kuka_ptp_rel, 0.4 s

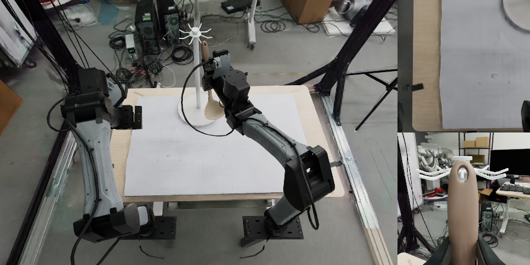R joints 28 93 72 25 4 -1, 466 10 369, 91 41 7, 41 -91 1, 20. L joints 13 76 99 -85 6 10, 270 273 312, 48 0 -88, 2 -100 1, 98. Camera -128 35 897, 51 1 -86, 0 -100 -1

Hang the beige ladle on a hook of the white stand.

R: PTP_REL {A1 -0.23, A2 2.17, A3 1.67, A4 0.19, A5 -0.57, A6 0.39}
R: GRIP(0.0)
